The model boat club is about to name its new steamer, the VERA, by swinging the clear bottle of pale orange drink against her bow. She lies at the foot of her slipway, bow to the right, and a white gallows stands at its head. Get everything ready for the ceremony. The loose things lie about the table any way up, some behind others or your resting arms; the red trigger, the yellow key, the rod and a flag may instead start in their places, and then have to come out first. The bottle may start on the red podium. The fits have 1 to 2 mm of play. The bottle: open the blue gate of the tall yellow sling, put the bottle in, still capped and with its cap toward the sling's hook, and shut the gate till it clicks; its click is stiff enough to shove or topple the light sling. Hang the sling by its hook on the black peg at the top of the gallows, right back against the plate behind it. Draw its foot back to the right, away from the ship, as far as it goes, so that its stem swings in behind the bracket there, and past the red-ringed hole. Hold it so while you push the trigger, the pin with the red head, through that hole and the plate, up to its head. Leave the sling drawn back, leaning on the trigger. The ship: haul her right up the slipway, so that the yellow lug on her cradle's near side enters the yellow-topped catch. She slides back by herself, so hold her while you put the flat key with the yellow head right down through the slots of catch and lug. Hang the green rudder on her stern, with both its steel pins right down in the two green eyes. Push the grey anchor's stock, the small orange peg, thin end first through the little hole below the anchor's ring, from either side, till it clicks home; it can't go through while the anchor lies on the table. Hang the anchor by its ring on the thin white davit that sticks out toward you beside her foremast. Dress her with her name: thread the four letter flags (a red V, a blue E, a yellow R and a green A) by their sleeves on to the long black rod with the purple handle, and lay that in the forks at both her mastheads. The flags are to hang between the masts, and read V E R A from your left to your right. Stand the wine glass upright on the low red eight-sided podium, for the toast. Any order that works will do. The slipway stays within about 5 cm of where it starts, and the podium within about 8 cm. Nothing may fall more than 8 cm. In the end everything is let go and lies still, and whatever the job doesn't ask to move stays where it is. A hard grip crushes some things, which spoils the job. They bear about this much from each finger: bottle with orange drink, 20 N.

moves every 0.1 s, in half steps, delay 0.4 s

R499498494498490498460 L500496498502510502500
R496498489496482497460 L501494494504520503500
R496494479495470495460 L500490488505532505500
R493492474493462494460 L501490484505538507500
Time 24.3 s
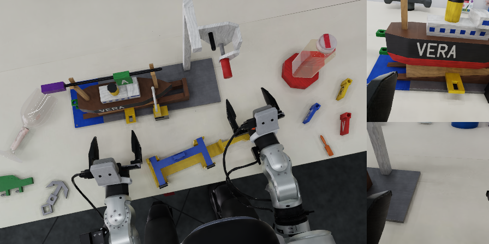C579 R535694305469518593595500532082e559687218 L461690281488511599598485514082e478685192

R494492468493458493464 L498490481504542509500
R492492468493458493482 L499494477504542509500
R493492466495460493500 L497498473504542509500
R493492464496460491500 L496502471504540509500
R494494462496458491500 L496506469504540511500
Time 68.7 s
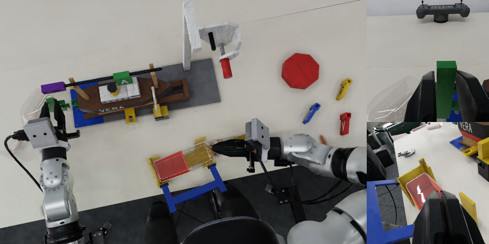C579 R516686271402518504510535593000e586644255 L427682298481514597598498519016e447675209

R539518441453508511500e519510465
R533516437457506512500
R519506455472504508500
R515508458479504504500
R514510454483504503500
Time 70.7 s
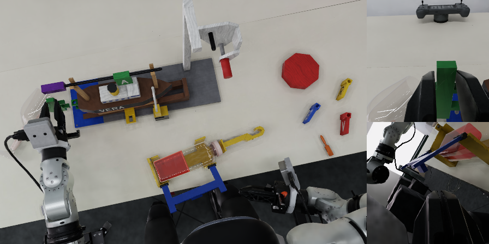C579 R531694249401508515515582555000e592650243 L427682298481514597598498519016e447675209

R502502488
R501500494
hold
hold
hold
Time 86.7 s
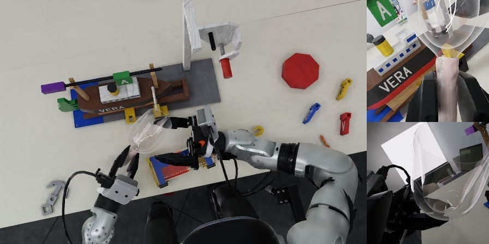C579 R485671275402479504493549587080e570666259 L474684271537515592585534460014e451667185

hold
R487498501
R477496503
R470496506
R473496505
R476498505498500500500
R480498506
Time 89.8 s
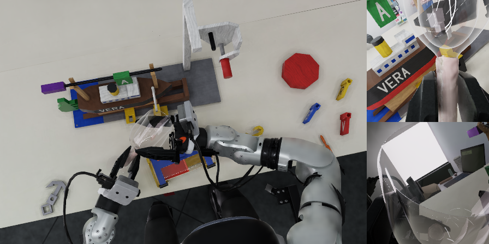C579 R476669276402478503492550586068e562667262 L474683271537514592585533460015e451667184

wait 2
L493496484
L486492469
L482486459
L482478459
R502498502509504506490 L489482475
R502498502516508510490 L496488491
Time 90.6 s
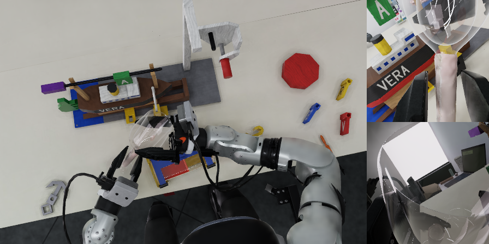C579 R475669276402478503491550586068e562667262 L474684269537516592586533460027e451667183

R507500504526516512490 L500494500
R513502505534520513490
R524500503536522512490 L498502498496508497540
R533502501539524510490 L497508493493516493540
R544500497537526508490 L494516491488526489537
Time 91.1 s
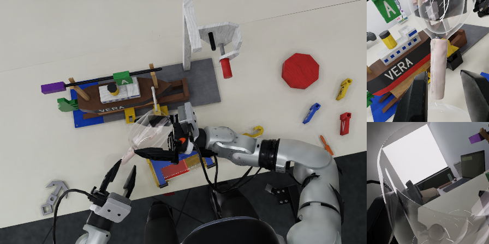C579 R475668276404474505492545589068e562669261 L471682263537515592585533460027e452661177

R552500494538528506490 L492522488484534487518
R565500493536530503490 L492528488482538488507
R570494488534528503490 L492532490482538488500
R577492491531530500490 L498538491480536490500
R579492492527530497490 L500542492479534492500
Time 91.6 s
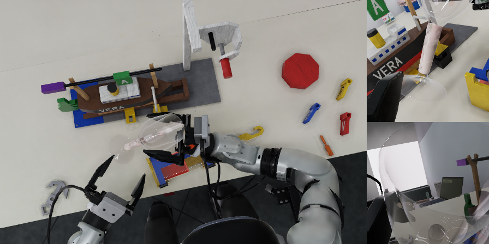C579 R482668277408464514508519598068e564672257 L471684262549518585581528448075e450661180

R559494492519520498490 L500534492483524494500
R559494492517518497490e538494463 L506538493484522497500
R566498495515522497490e541490457 L514542493484524499500
R569500500515524495490 L515542495484524499500
R569494502513522495490 L530548492482524500500
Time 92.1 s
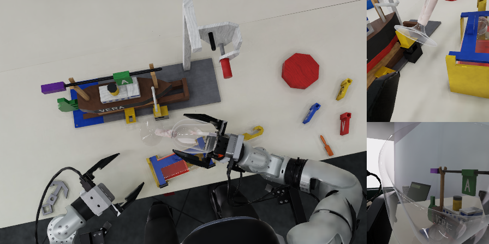C579 R498668277412460527531496595068e575671250 L471691260573524564563515424078e444662189

R577498504509524494490 L545550491482522500500
R581500504507526493490 L553554491481524502500
R580500508506526493490 L534538493485516501500
R581502513504526491490 L513520497491506502500
R584504517502526490490 L501508496
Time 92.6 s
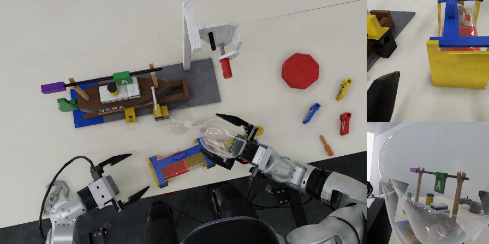C579 R513667278417460538547485587068e584668243 L476699259584528547548505412078e444667196

R557506512500518492490
R558508518497518493490
R567510524494520491490
R583514531490526488490
R561512523491520492490e510480484
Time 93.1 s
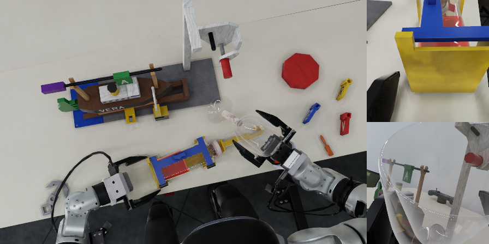C579 R531666281423462551562478576068e591660237 L482704257587532537540499408078e445670199

R560514527489520492490e509482486
R566512536488522489490
R577514544484526487490
R578518549478526487490
R575520554474526487490
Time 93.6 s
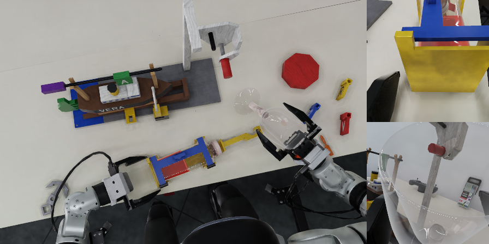C579 R543667285429467562570476567068e593655235 L482704257587532538540499408078e445670199

R557518540480520490490
R554524544475520491490
R555524552472518488490
R550522547474518488490
R547524550469518490490
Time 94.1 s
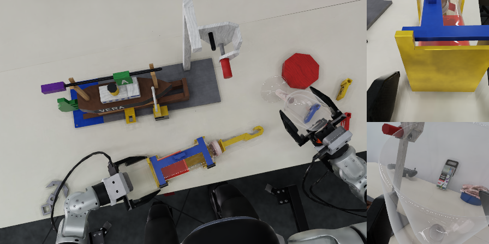C579 R556667295438478575578478558068e594648236 L482704257587532538540499408078e445670199

R545526560466516489490
R542520554469516490490
R540522555467514491490
R539522557466514489490
R535516546473512490490
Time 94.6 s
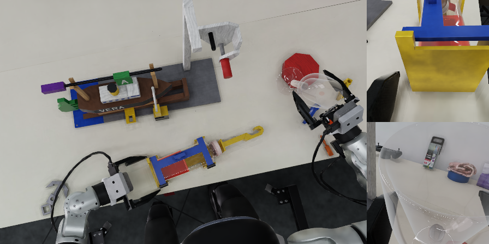C579 R564669306445494583583483554068e594644238 L482704257587532538540499408078e445670199

R535518540473512490490
R531514539475512491490
R530510541477512493490
R528514524483510494490
R527512520487508495490
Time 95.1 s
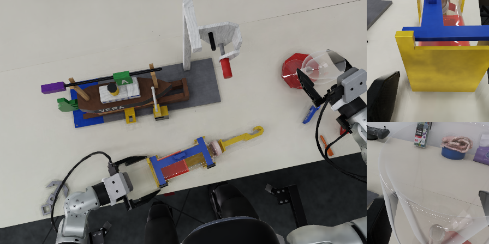C579 R567671317450514585585491552068e593641242 L482704257587532538540499408078e445670199

R525508519489508496490
R524506521489506496490
R525506519489506494490
R525506517489508494490
R523504517489508494490
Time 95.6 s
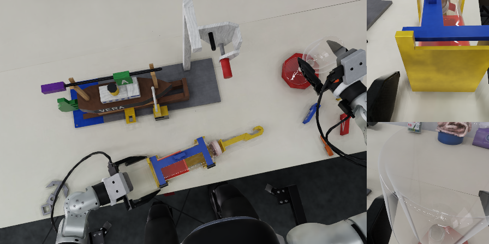C579 R568673324453525584587496550068e592642245 L482704257587532538540499408078e445670199

R523504517489508494490
R522504511493506494490
R524506503497506495490
R522504501498506498490
R520502500
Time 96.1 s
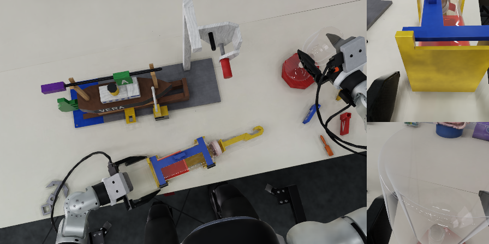C579 R568673328454532583587499549068e590642247 L482704257587532538540499408078e445670199

R520500502
R520500502
R516498501
R510498500
R506498499
